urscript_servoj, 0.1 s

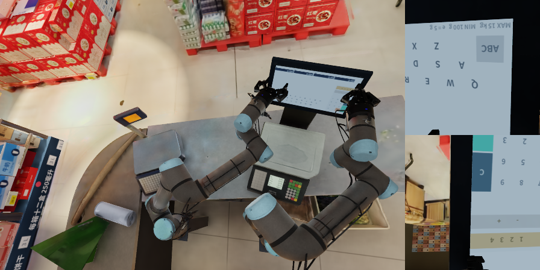R joints 41 -85 95 -174 -53 -7, 652 -609 567, 96 -18 -21, 19 98 4, 0. L joints 38 -49 53 -172 -71 -10, 743 -309 512, 82 -54 -20, 53 84 -10, 88. Camera 144 -199 1398, 33 25 -91, 9 -97 -24
servoj([0.7180, -1.4784, 1.6520, -3.0408, -0.9168, -0.1298]) # right
rq_move(255) # right
servoj([0.6560, -0.8565, 0.9236, -2.9963, -1.2426, -0.1759]) # left
rq_move(0) # left

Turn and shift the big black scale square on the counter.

servoj([0.7577, -1.5069, 1.7033, -3.0912, -1.0468, -0.0773]) # right
servoj([0.6891, -0.8235, 0.8788, -2.9877, -1.3302, -0.1489]) # left
rq_move(1) # left
